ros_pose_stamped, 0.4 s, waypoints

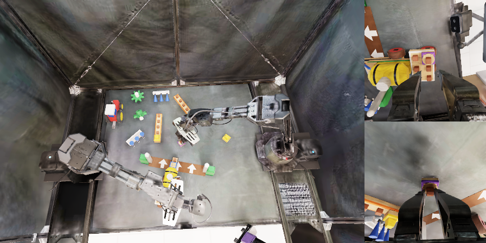R 75 0 29, -15 20 -97, -82 -58 0, 13. L -217 48 151, 0 0 -100, -97 23 0, 28. Camera -276 10 1033, 42 -2 -91, -5 -100 0
right_pose: {position: {x: 0.0746, y: 0.0004, z: 0.0291}, orientation: {x: -0.881, y: 0.456, z: 0.113, w: 0.057}}
right_gripper: {position: 0.0128}
left_pose: {position: {x: -0.2172, y: 0.0479, z: 0.1512}, orientation: {x: 0.620, y: -0.784, z: 0.002, w: 0.001}}
left_gripper: {position: 0.0277}

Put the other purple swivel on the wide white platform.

right_pose: {position: {x: 0.0752, y: 0.0003, z: 0.0297}, orientation: {x: -0.880, y: 0.459, z: 0.112, w: 0.055}}
right_gripper: {position: 0.0287}
left_pose: {position: {x: -0.2172, y: 0.0479, z: 0.1510}, orientation: {x: 0.620, y: -0.784, z: 0.002, w: 0.001}}
left_gripper: {position: 0.0390}
